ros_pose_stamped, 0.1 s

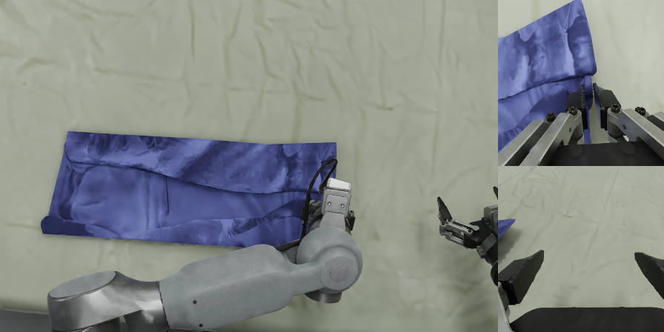R 422 -332 148, 78 22 -58, 27 -96 1, 100. L 403 -97 58, 45 -5 -89, -12 -99 0, 9. Camera 145 28 1304, 25 2 -97, 8 -100 0
right_pose: {position: {x: 0.4224, y: -0.3320, z: 0.1481}, orientation: {x: -0.881, y: -0.124, z: -0.453, w: 0.061}}
right_gripper: {position: 0.1004}
left_pose: {position: {x: 0.4035, y: -0.0975, z: 0.0577}, orientation: {x: 0.971, y: -0.058, z: 0.230, w: 0.012}}
left_gripper: {position: 0.0092}

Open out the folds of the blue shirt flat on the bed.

left_pose: {position: {x: 0.4048, y: -0.1009, z: 0.0486}, orientation: {x: 0.973, y: -0.058, z: 0.223, w: 0.012}}
left_gripper: {position: 0.0000}
